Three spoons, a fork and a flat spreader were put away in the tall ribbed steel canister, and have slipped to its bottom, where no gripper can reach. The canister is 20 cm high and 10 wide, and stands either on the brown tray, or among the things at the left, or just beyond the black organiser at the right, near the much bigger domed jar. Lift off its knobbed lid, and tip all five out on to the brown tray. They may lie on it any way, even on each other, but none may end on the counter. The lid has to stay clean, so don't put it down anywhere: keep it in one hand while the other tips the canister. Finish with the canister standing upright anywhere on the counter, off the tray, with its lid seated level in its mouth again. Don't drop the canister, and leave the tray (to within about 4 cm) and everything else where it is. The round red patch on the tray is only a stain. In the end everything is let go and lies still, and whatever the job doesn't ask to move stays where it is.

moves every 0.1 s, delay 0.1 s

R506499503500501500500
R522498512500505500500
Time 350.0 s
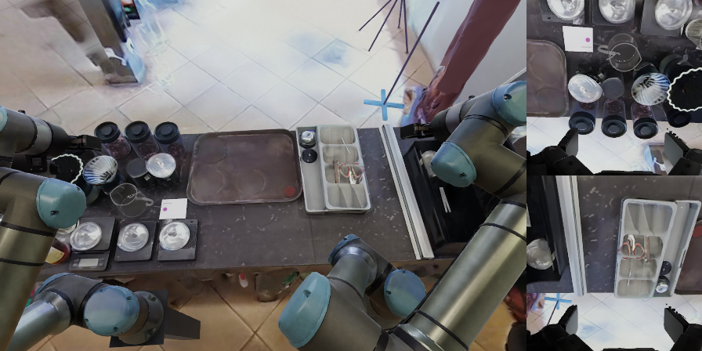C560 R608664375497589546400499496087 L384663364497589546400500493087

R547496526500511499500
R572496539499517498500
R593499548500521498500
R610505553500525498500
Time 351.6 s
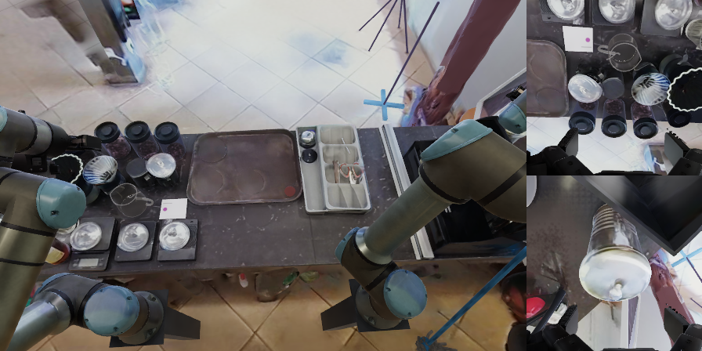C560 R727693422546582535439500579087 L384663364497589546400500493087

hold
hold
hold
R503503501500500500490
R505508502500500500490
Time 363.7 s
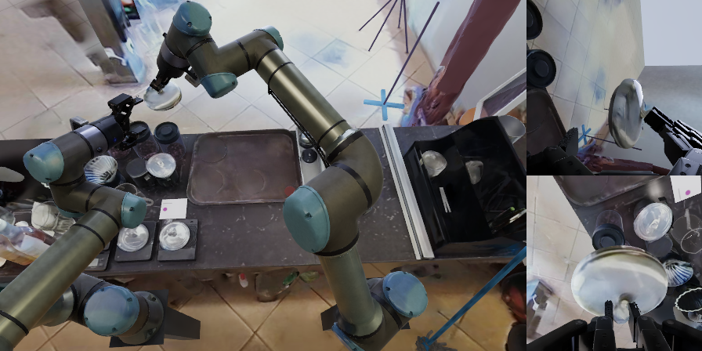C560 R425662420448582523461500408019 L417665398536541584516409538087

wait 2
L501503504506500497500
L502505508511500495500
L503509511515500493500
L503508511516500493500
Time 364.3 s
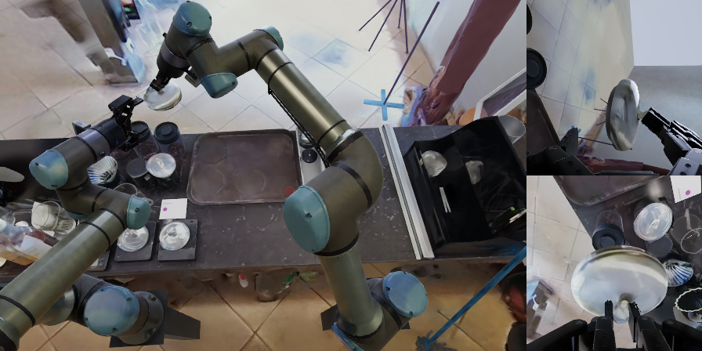C560 R425662420448582523461500408019 L418666400538532587513405529087

L504509511516500493500
L504508510515500493500
L503506507510500495500
L503505506508500496500
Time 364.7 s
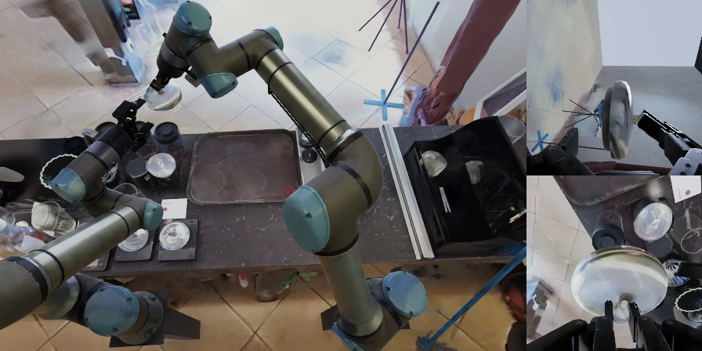C560 R425662420448582523461500408019 L419668404539511591505401510087

L503504507507500497500
L503504507507500497500
L503502507504500498487
L503500506502500499487
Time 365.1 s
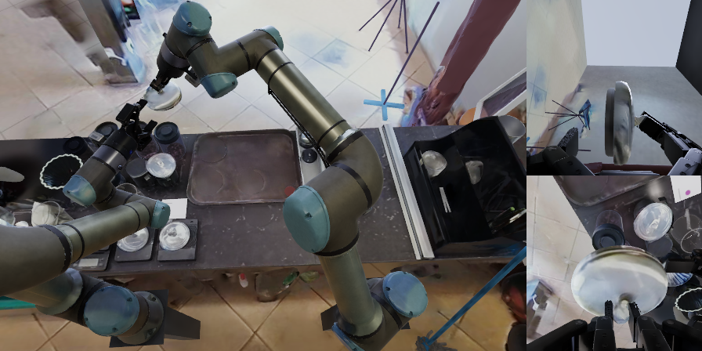C560 R425662420448582523461500408019 L420670406539501592501400501087

L503500507501500499488
L503499506
L503499505500500500489
L503499505500500500489
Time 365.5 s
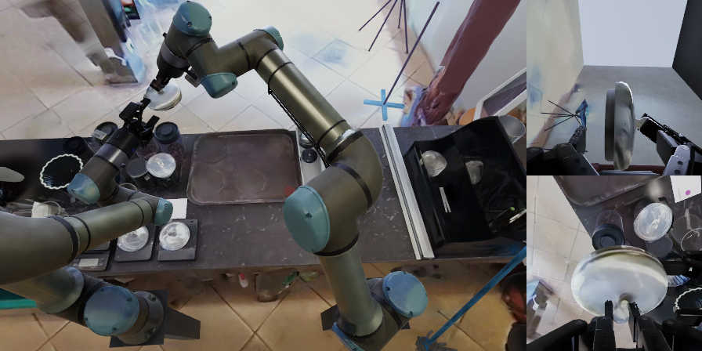C560 R425662420448582523461500408019 L420670408539500592500400500074

L503500505500500500490
L503500505
L502500503
L502500503
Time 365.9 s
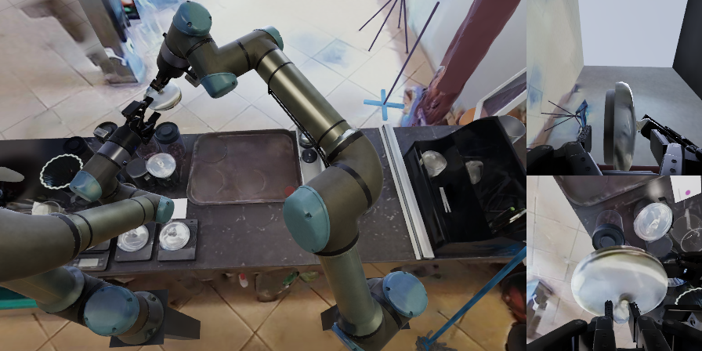C560 R425662420448582523461500408019 L421670410539500592500400500063

L502499502
L502499503500500500491
L502500502500500500491
L502500503500500500492
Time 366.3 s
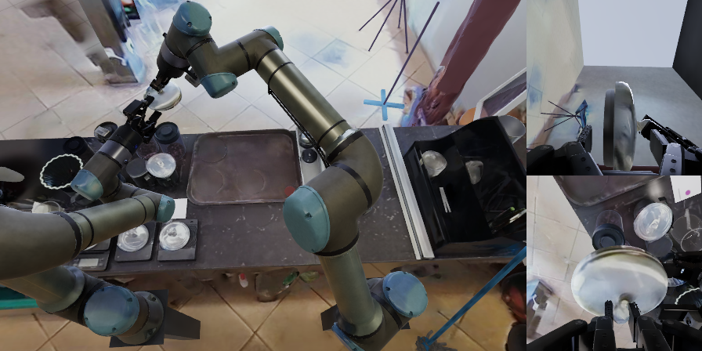C560 R425662420448582523461500408019 L422670411539500592500400500058

L502500502
L501499503
L501500502
L502500503
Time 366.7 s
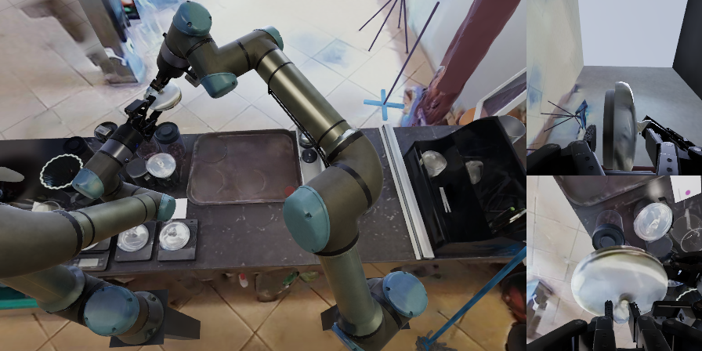C560 R425662420448582523461500408019 L422670412539500592500400500054

L502500502
L502500503
L501500502
L501500502
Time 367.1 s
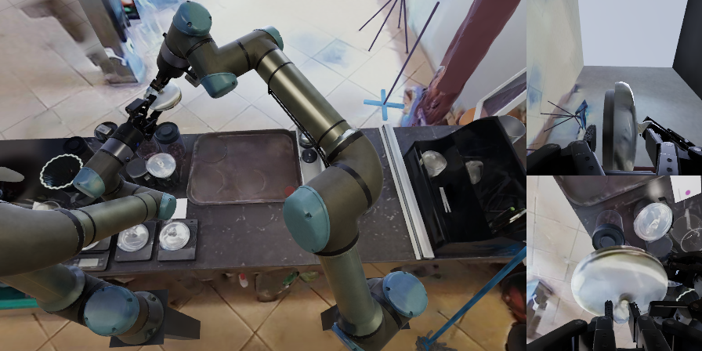C560 R425662420448582523461500408019 L422670413539500592500400500054

hold
L501500501500501500460
L501500500500501500460
L500500500500500500460
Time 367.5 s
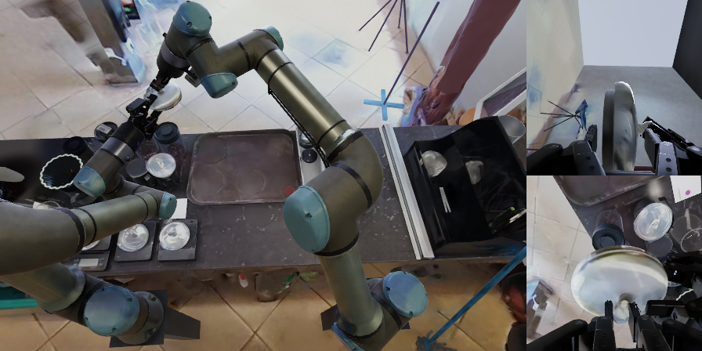C560 R425662420448582523461501408019 L423670413540500592500400500045

L500500500500500500463
L500500500500500500463
L500500500500500500463
hold
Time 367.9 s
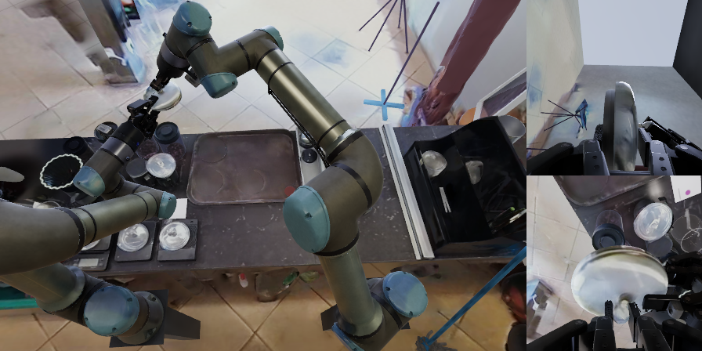C560 R425662420448582523461501408019 L423670413540500592500400500037

hold
hold
hold
R500499500499500501514
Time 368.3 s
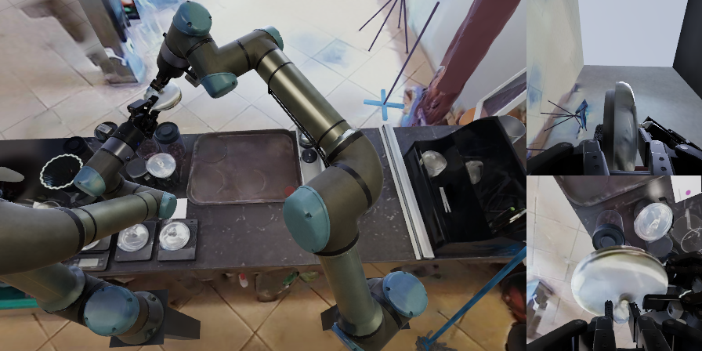C560 R425662421448582523461501408019 L423670413539500592500400500037

R500499500499500501511
R500499500499500500511
hold
R503491499
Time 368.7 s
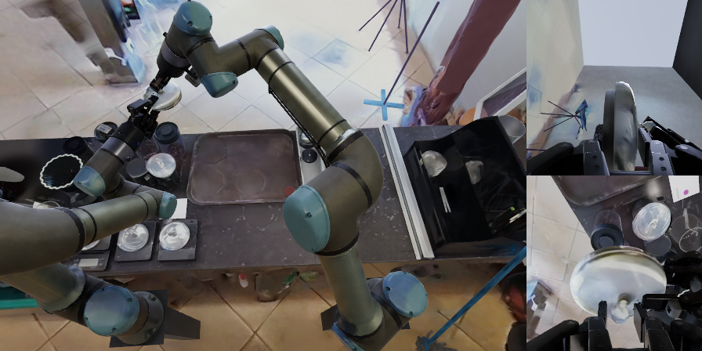C560 R426661420447582522461500408030 L423670413539500592500400500037

R506486497
R514471494500500500526
R520460492501501501526
R519463492501501501540
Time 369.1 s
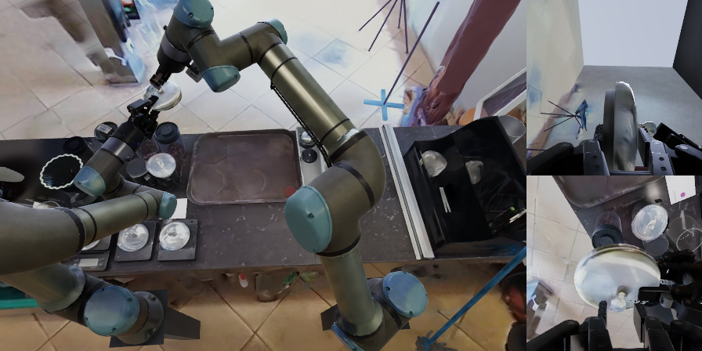C560 R428655419448582522461500408036 L423670413539500592500400500037

R515472494500500500528
R508486498500500500516
R504493499
hold
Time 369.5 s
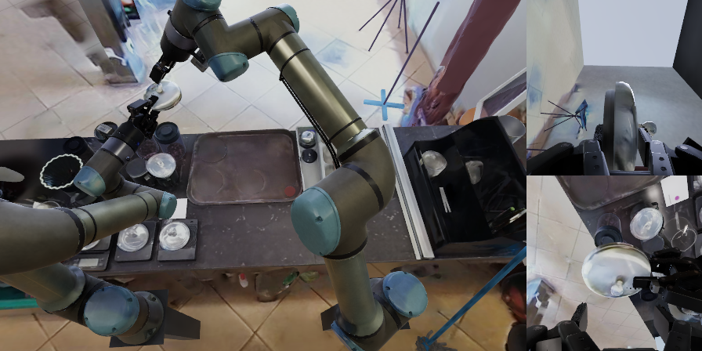C560 R433646417448582523461500408071 L423670413539500592500400500037

R501498500
R501498500
R501498500
hold
hold
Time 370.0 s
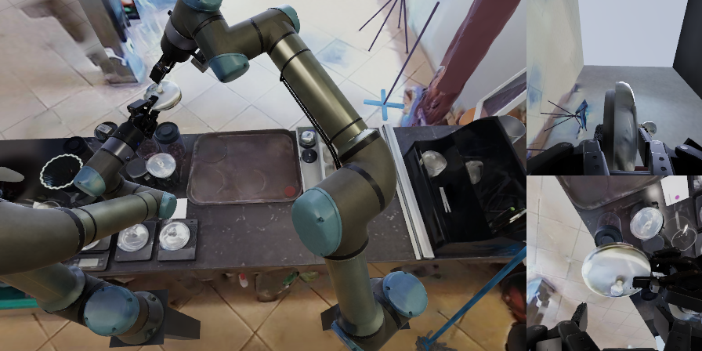C560 R433646417447582523460500408071 L423670413539500592500400500037

hold
R509502511499502500500
R533510538496510499500
R570522575493521498500
R610536605490531496500
R582527574493523497500
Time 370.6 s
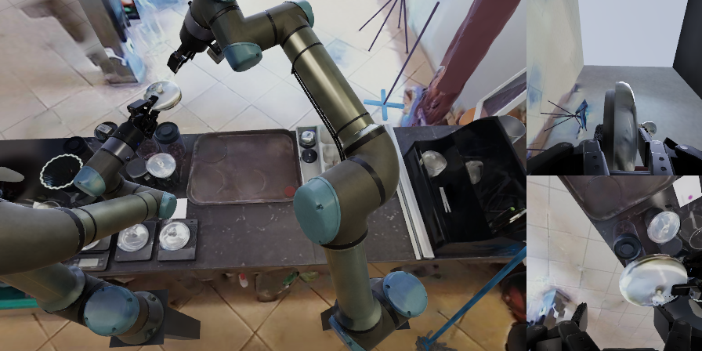C560 R449650434453584527446496416071 L423670413539500592500400500037

R604531579491527498500
R636536586489533498500
R623532576490529499500
R629532563491530499500
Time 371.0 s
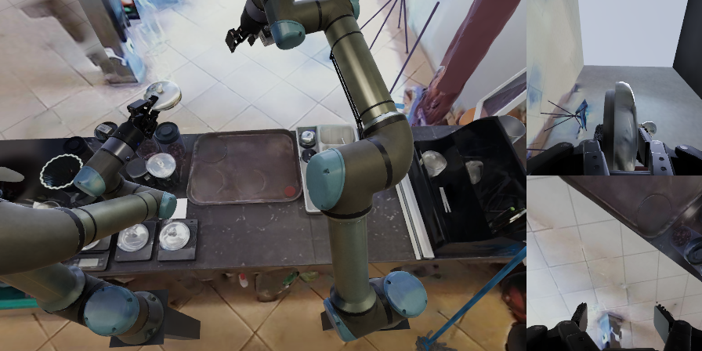C560 R492661466467589532418490443071 L423670413539500592500400500037

R649536557490534499500
R634532549491529499500
R622530532492526500500
R620528523492525500500
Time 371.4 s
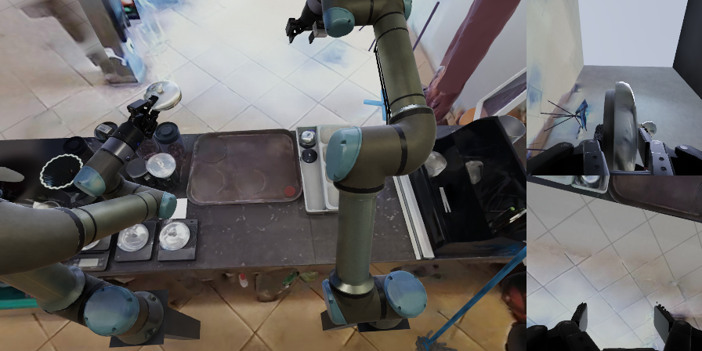C560 R538671485480593532404486477071 L423670413539500592500400500037

R606525520493523500500
R576519510495516500500
R548513504497510500500
R541511503498508500500
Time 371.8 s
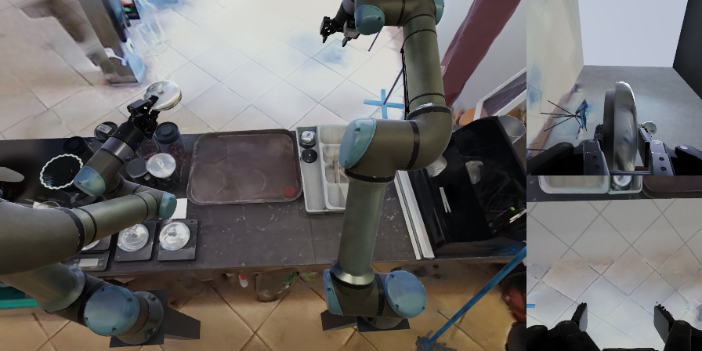C560 R573678492488595530401486504071 L423670413539500592500400500037

R509507501
R500504501
hold
hold
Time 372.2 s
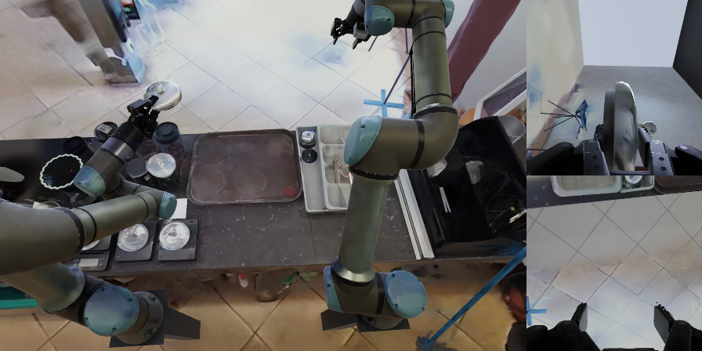C560 R579680492489595529401486508071 L423670413539500592500400500037

R513503501499503500500
R549511501497510500500
R601521498494521501500
R651533488491531501500
R609524489493523501500
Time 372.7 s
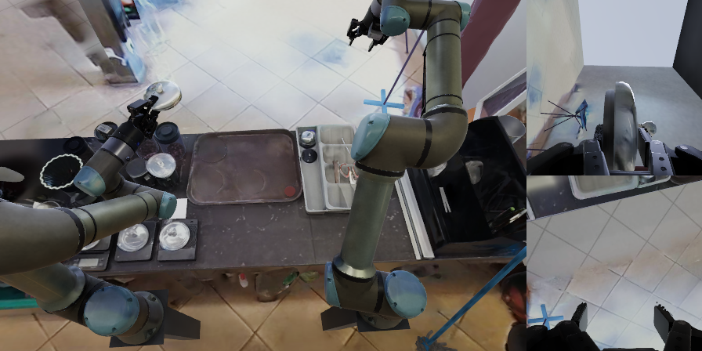C560 R602684492493596526404486525071 L423670413539500592500400500037

R626527476492527501500
R652533458491533502500
R637530460492530502500
R632530447492530502500
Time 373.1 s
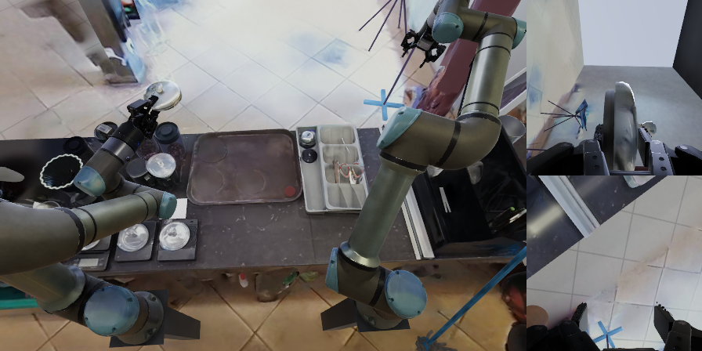C560 R654694482500598517421489560071 L423670413539500592500400500037

R639532429491533503500
R624528436492529503500
R604525433493526503500
R595524429493525502500
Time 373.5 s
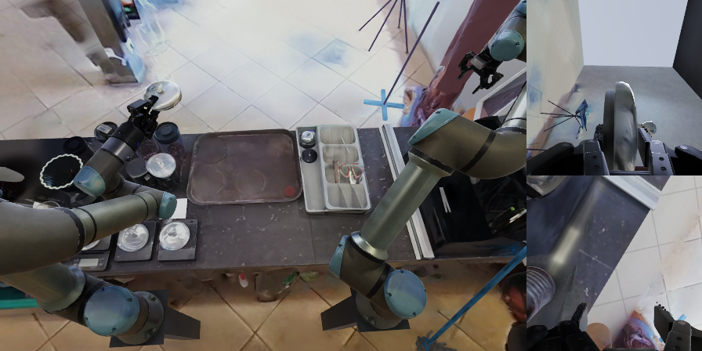C560 R698703462501600508448494585071 L423670413539500592500400500037

R583521437494522502500
R556516452496515502500
R534511468498510501500
R529510473498508501500
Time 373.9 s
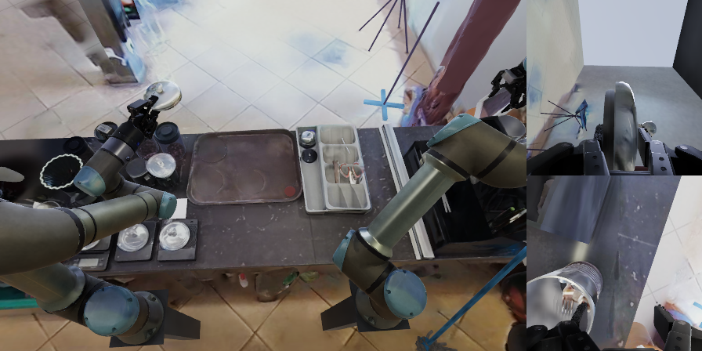C560 R725709441500600501470499596071 L423670413539500592500400500037

R506505493
hold
R499503500
hold
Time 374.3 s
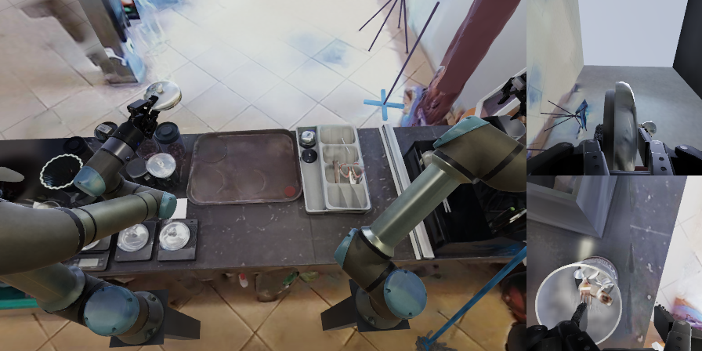C560 R729711437500600500475500597071 L423670413539500592500400500037

hold
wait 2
R500506500500500500484
R500511501500500500484
R500514501500500500473
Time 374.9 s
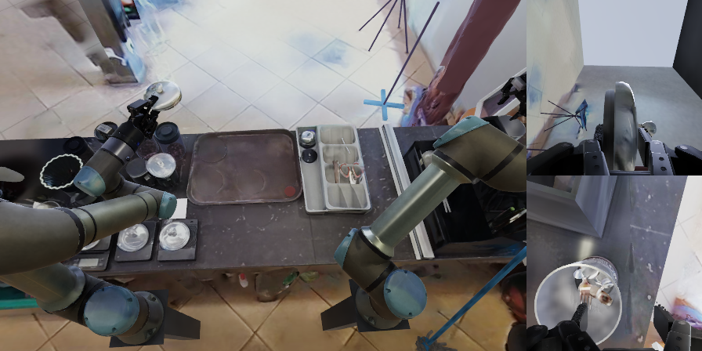C560 R730712437500600500475500597063 L423670413539500592500400500037

R500512501500500500488
R500513500500500500482
R500513500500500500492
R499513500500500500485
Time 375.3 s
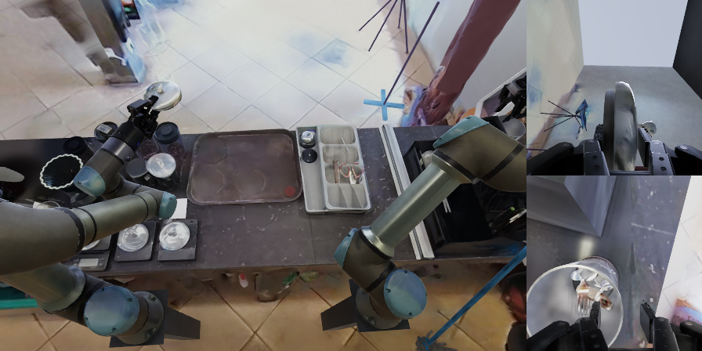C560 R730718437499600500475500597040 L423670413539500592500400500037

R500512500500500500492
R500512500500500499487
R500512501501500499495
R499513500500500500495
